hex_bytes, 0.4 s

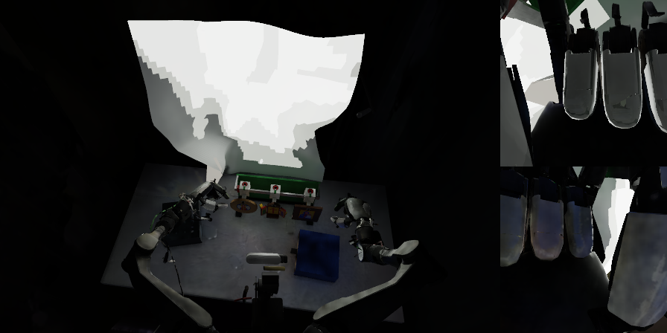R 322 1121 528, -80 45 39, -36 15 -92, 22, tips 44 96 68, 47 48 74, 26 76 7, 41 75 -7, 54 72 -21. L -118 1143 598, 97 -19 -14, 16 8 98, 22, tips 46 -94 67, 45 -46 69, 25 -71 7, 30 -78 -17, 51 -69 -22. Camera 1288, -1 83 56, 100 2 0

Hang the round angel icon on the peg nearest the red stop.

800800800800800800B358008008008008008008008008008008008008008008007967F6715800800800B2E800800800800800800800800800800800800800800800
